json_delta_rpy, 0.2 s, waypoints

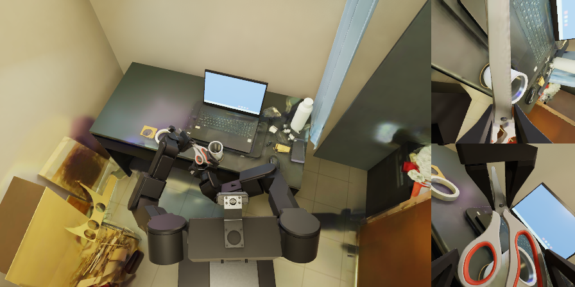R 430 117 148, 97 23 -12, 25 -73 64, 96. L 505 163 167, 33 -59 -74, 38 -63 67, 22. Camera -118 44 1298, 48 0 -88, -2 -100 -1

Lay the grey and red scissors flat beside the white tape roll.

{"right": {"position": {"x": 0.0, "y": -0.2, "z": -0.2}, "grip": 1.00}, "left": {"position": {"x": 0.2, "y": 0.2, "z": -0.2}, "grip": 0.00}}
